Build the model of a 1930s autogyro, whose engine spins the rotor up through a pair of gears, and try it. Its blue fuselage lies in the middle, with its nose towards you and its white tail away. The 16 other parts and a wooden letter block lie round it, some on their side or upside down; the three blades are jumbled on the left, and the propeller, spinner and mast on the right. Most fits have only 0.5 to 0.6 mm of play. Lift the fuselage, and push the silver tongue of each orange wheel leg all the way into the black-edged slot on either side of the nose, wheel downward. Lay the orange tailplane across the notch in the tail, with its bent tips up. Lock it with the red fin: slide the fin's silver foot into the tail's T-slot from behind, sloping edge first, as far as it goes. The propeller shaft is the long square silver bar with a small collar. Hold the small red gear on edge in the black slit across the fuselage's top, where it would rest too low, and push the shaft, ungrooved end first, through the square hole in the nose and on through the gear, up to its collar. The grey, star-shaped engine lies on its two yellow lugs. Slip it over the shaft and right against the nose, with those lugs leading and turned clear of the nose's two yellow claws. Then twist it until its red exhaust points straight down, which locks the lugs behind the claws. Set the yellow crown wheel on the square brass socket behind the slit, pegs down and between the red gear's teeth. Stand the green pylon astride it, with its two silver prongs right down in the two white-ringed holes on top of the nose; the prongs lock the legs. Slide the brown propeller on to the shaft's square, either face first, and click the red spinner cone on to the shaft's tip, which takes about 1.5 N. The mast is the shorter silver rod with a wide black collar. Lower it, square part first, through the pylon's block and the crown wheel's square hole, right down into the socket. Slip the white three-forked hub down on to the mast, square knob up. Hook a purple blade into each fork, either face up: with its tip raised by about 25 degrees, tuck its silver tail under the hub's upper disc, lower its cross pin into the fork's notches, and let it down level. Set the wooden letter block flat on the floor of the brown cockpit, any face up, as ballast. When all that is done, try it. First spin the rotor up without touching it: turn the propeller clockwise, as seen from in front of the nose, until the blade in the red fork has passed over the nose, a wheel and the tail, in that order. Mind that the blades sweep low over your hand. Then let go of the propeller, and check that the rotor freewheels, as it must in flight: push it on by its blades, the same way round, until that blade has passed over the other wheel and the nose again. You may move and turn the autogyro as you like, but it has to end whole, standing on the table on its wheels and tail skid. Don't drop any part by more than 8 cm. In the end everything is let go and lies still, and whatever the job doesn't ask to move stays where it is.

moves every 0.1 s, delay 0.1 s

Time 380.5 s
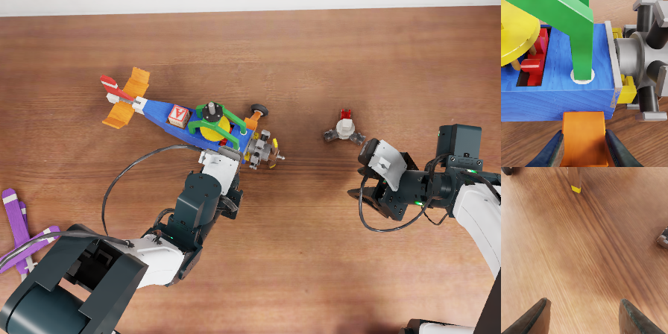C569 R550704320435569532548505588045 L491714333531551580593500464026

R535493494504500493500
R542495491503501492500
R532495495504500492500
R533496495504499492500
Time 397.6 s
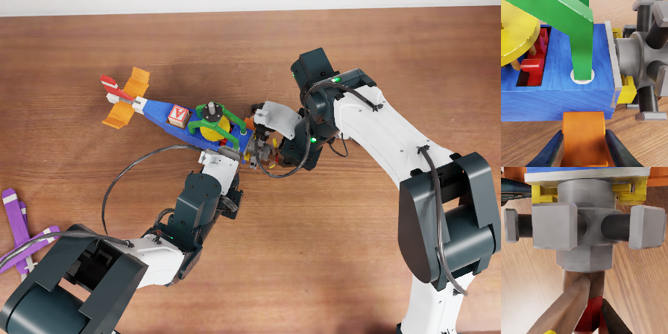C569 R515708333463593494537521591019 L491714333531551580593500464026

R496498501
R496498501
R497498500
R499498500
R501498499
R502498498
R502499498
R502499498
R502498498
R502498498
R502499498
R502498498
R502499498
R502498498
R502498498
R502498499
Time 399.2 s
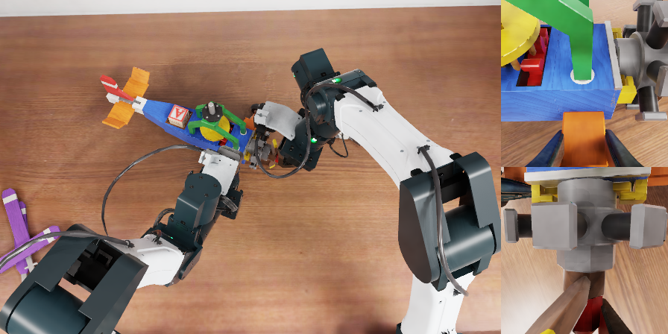C569 R515708333463593494537521590019 L491714333531551580593500464026

R501498498
R501498498
R501498499
hold
hold
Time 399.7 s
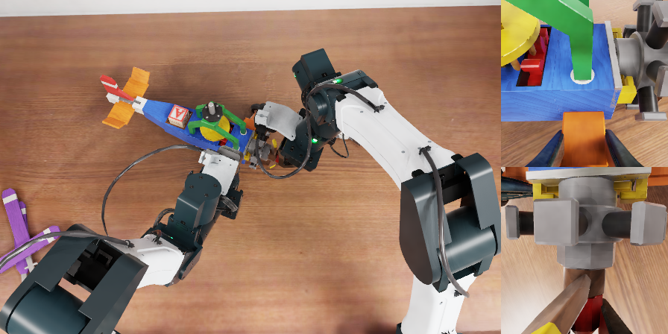C569 R515708333463593494537521591019 L491714333531551580593500464026

hold
R500499500500500500525 L500500499500499500525
R500499500500500500525 L500500500500499500525
R500499500500500500519 L500500500500499500520
L499504499
R501502501 L499505499
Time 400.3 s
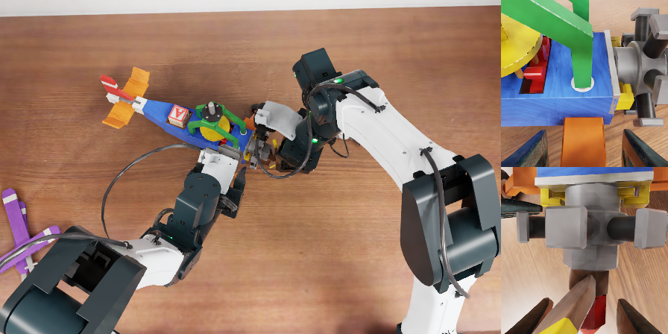C569 R515707332461592494536521591042 L491712333531549581593500464049

R501502501 L499504499
R505496502 L497501493
R508490503 L495498487
R512477505 L491491477
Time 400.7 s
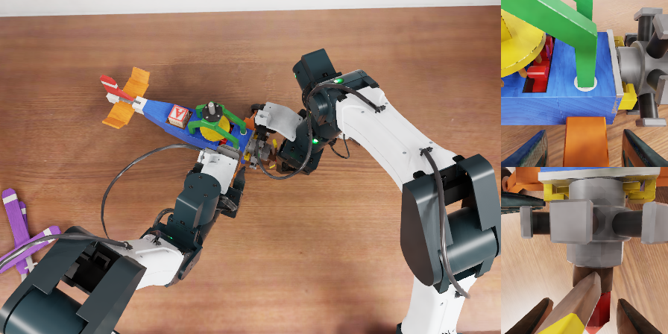C569 R515707331462592492536523590042 L491712333530549582594500465049

R515465511504500500500 L487489468
R522469520509499503500 L478486469496498502500
R528481526511497506500 L470485475494496502500
R526492521509496505500 L472486483495495501500
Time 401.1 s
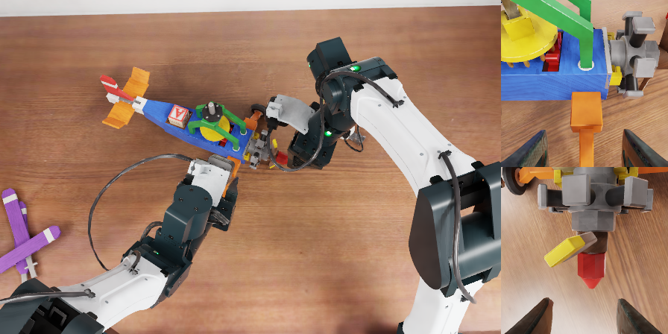C569 R523699333461592494536521591042 L486705323529553580594500466049

R528499520508494506500 L469486486495494501500
R528501520509492507500 L467488486492494501500
R533503523510492509500 L466481488493494500500
R524505518508493507500 L480478496498496498500
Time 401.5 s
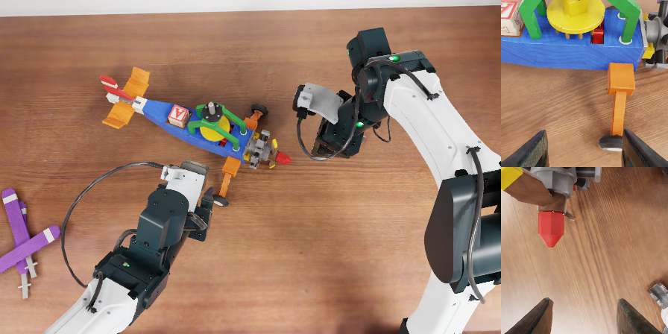C569 R534698339456590500532516593042 L473701317519561577597501475049

R523508518507492507500 L482475497498497498500
R526511519507491508500 L476478493495497499500
R531513524508491509500 L470474492494496499500
R525512520506493507500 L481476497
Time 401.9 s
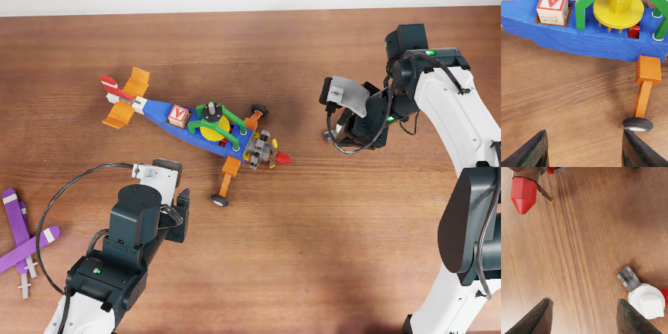C569 R544699344450586504526511596042 L463695314513566574599499484049

R523510519506492507500 L483477496498500500500
R522509520507492507500 L482482493496500501500
R523510520506493508500 L480480494496499501500
R523511517505494507500 L484480496498500500500
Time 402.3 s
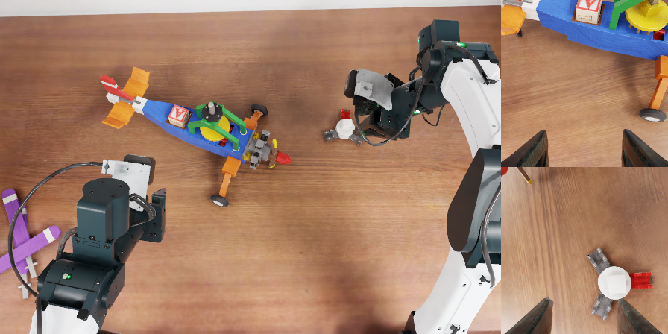C569 R551700349445583507521506598042 L456689312509569572599499489049

R517510515504495506500 L488484497498501500500
R509509511503496504500 L495490498
R503513510502497504500 L500494500500503500500
R500516509501497504500 L502498500499504500500
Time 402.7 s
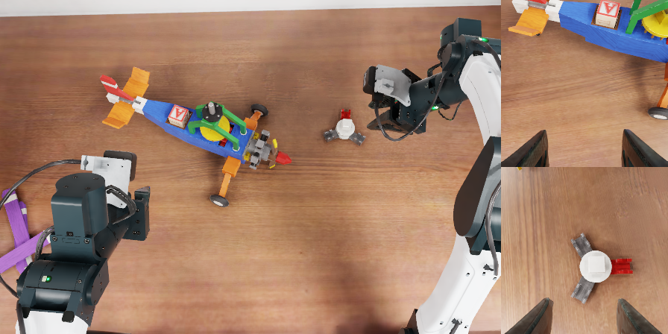C569 R557700352441580509516501599042 L451685311507570571600498492049

R500518509500498503500 L501498499499503500500
R501519509500499503500 L501498500
R502517510501499503500 L502498500
R502518511501500503500 L502499500
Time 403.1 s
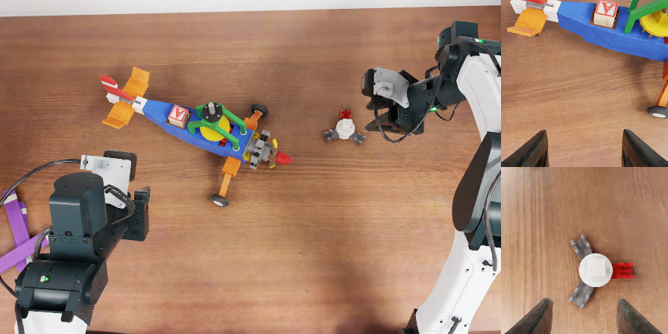C569 R556703352439579507514501599042 L452685311508571570600498490049

R502519510
R502516508
R502514506
R502513505
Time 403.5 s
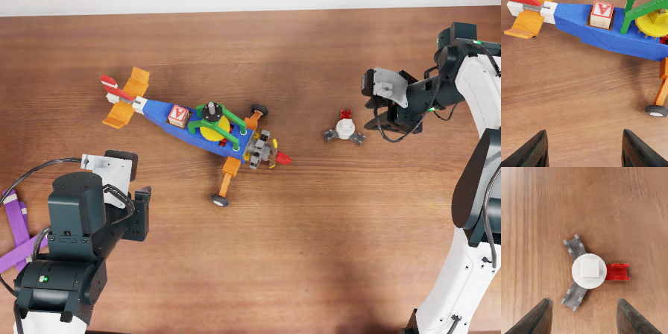C569 R556704354438578508513500599042 L452684311509570570599498489049

R502513505
R502513505
R502513505
R502510504
R501504504
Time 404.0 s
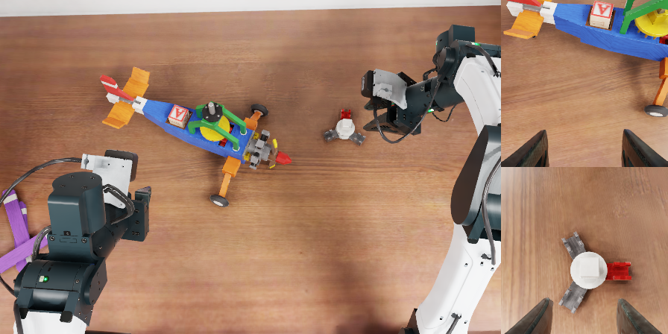C569 R557708354437578507514502599042 L452684311509570570599498489049

R501499504
R500498502
hold
hold
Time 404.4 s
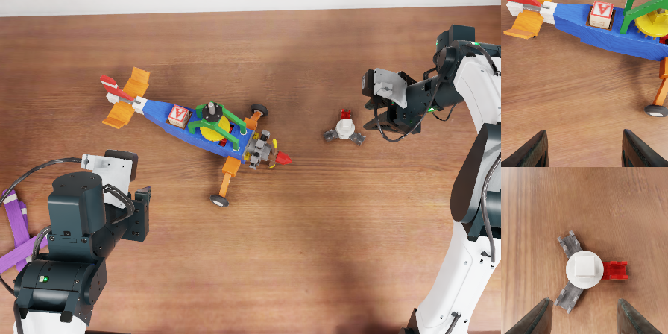C569 R557707355437577508514501599043 L452684311509570570599498489049

hold
R495508500
R489516501500499500500
R489516498
R486520493495500501500
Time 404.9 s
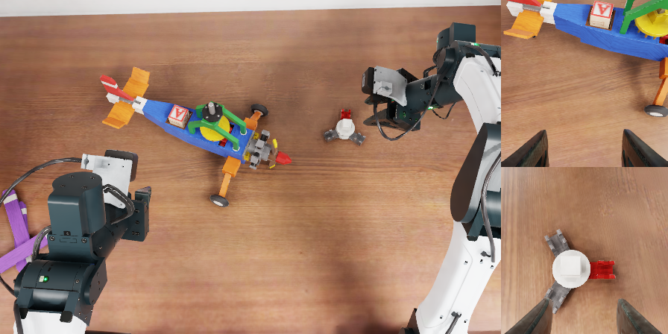C569 R557709358438577512514496599043 L452684311509570570599498489049

R484520493495500501500
R483519492495500501500
R484518492495500501500
R486516492495500501500
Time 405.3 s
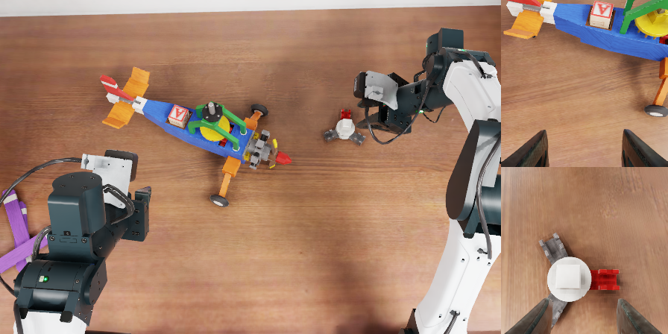C569 R554713358438577512513496599043 L452684311509570570599498489049

R488514492495500501500
R488513492495500501500
R488513492495500501500
R487514491495500501500
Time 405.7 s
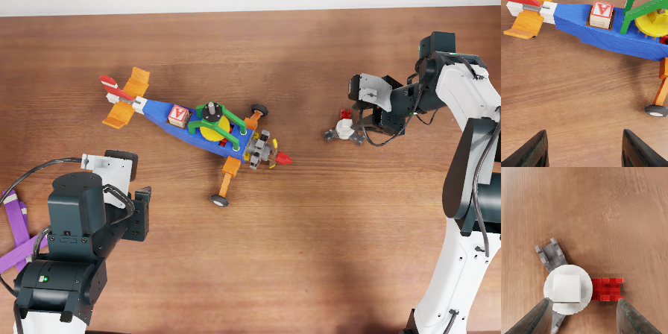C569 R552715358437577512513496599043 L452684311509570570599498489049

R489512491495500500500
R491510491495500500500
R493508491495500500500
R494508492496500500500
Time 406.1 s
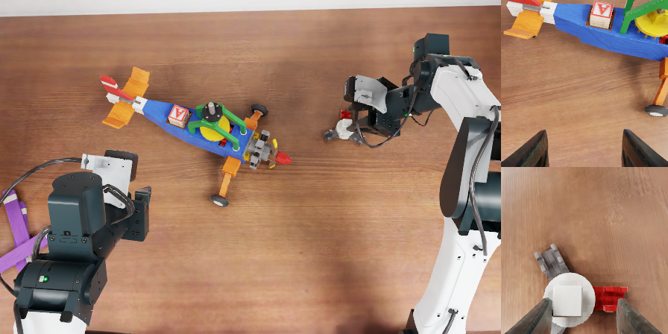C569 R551717358437577511513497599043 L452684311509570570599498489049

R494508492496500500500
R494507492496500500500
R495506493496500500500
R497504496498500500460
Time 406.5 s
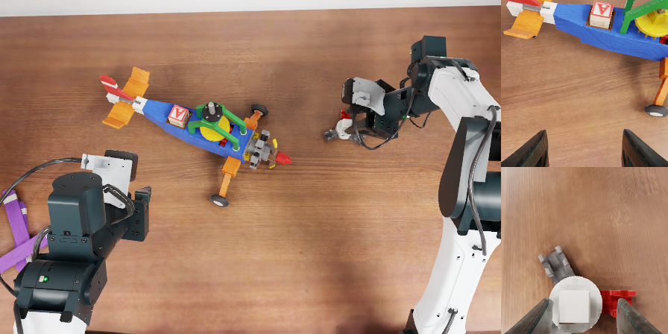C569 R549718357437577509513499599043 L452684311509570570599498489049

R500502497499500500460
R500501498499500500482
R501501498499500500484
R501501499499500499483
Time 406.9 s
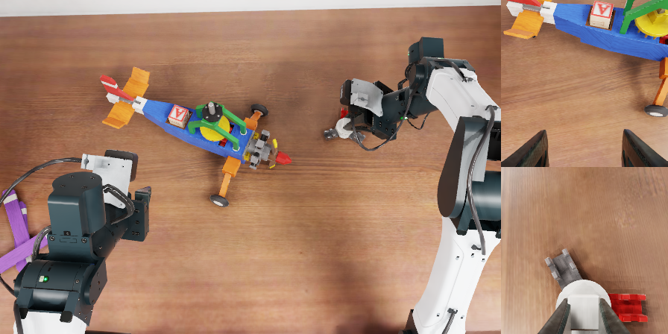C569 R549718357436577509514500599018 L452684311509570570599498489049

R500501499500500499483
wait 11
R501494499
R500487499
R498478500501501500490
R496469502
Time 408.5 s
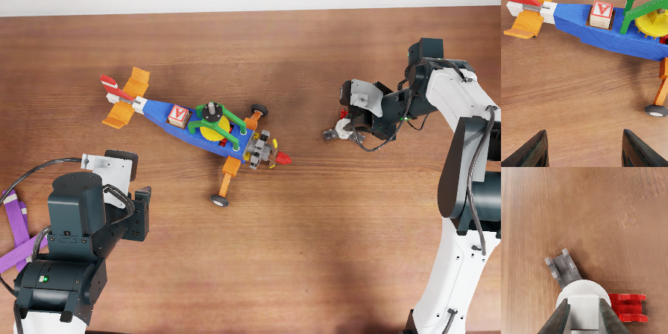C569 R549718356437577507513501599018 L452684311509570570599498489049

R484450502502508501490
R472431503505513503490
R461416503506518504490
R471431506506515505490
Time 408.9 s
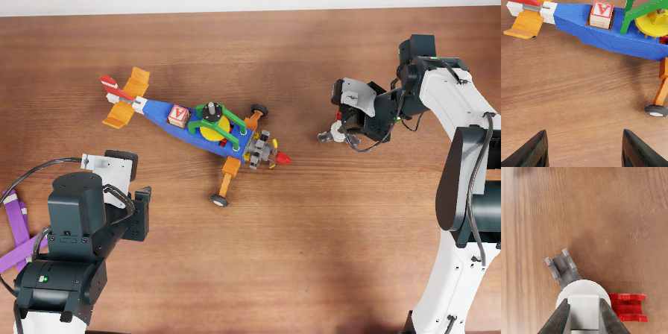C569 R541707353441580511520501598018 L452684311509570570599498489049

R472437503502518506490
R468442500500521506490
R462434499500524506490
R453424498502526506490
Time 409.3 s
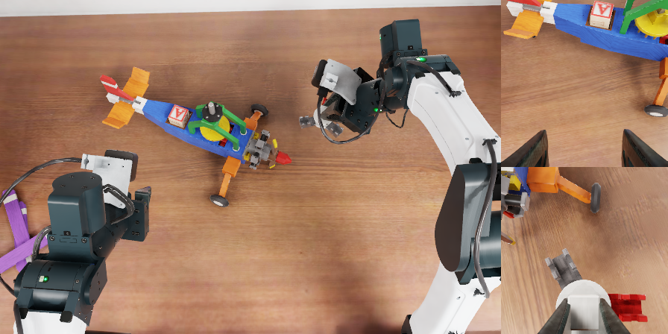C569 R532696352443580520534501594018 L452684311509570570599498489049

R453424498502528507490
R454430498501530506490
R455432501502532506490
R460434504504531507490
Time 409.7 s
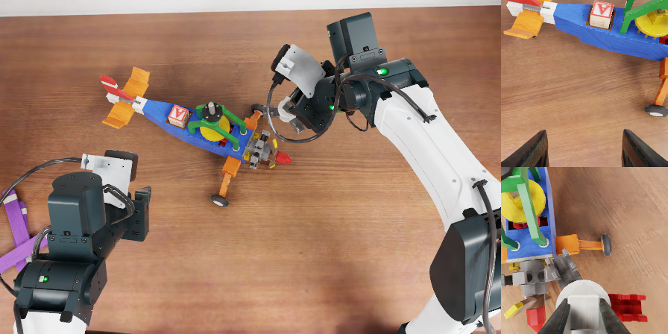C569 R512680348451581533556501583018 L452684311509570570599498489049

R466438505505530507490
R474443505505527507490
R473448505505526507490
R470454505504526507490
